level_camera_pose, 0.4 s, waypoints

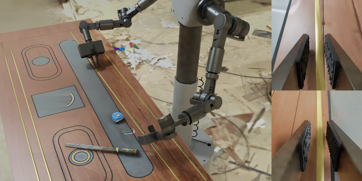R -260 1340 2190, 32 64 -70, -91 0 -42, 18. L 59 1353 1508, -32 64 70, 91 0 42, 17. Base. Camera 1370, 0 57 82, 100 0 0
R435835797532564430409500458018 L515838627468564570591500542017 B500500500

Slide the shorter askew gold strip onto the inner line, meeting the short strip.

R434837797532564430409500459018 L515838627468564570591500542018
